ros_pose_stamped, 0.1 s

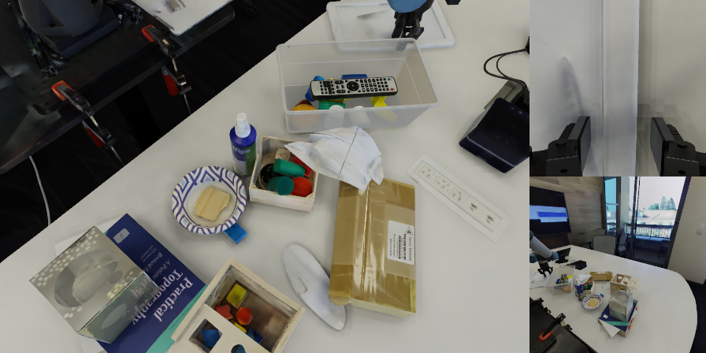R 493 610 30, 0 0 -100, 73 -69 -1, 40. Camera 716 -191 670, -30 34 -89, 74 67 1
pose: {position: {x: 0.4931, y: 0.6096, z: 0.0297}, orientation: {x: -0.918, y: -0.396, z: 0.001, w: 0.003}}
gripper: {position: 0.0397}

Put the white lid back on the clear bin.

pose: {position: {x: 0.4923, y: 0.6091, z: 0.0258}, orientation: {x: -0.918, y: -0.396, z: 0.001, w: 0.003}}
